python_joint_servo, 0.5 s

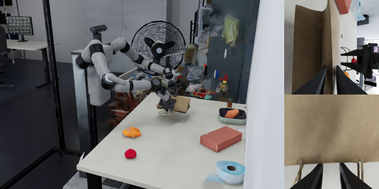R joints -41 27 -48 -89 -1 34 -60, 513 -17 94, 4 48 -88, 100 -5 1, 24. L joints -25 50 -30 -94 113 43 -2, 515 130 145, 45 -77 -45, -2 -51 86, 15. Camera 921 -1652 822, -32 88 -34, 94 35 0
right.servo_j([-0.722, 0.477, -0.846, -1.545, -0.023, 0.599, -1.044])
right.gripper.move(0.024)
left.servo_j([-0.438, 0.876, -0.524, -1.633, 1.964, 0.743, -0.033])
left.gripper.move(0.015)

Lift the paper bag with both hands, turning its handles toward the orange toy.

right.servo_j([-0.719, 0.477, -0.850, -1.554, -0.016, 0.597, -1.046])
left.servo_j([-0.442, 0.866, -0.524, -1.624, 1.956, 0.758, -0.047])
left.gripper.move(0.000)
